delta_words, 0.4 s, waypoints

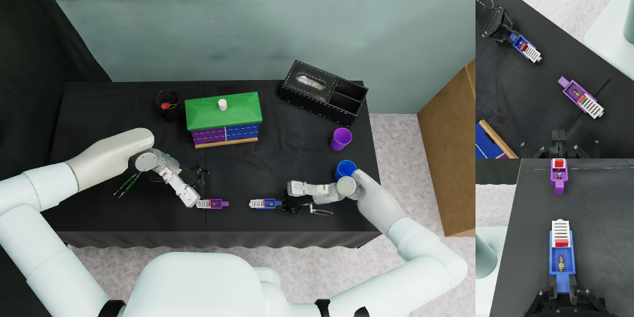R 139 1162 298, -77 64 -1, -2 0 100, 16. L -123 1053 337, 52 85 -5, -67 37 -65, 0. Camera 1177, -1 93 37, 100 1 0

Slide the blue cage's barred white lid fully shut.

R right 0 tipaway 0 close 16 L right 106 down 25 near 27 tipnear 18 ccw 24 tipright 13
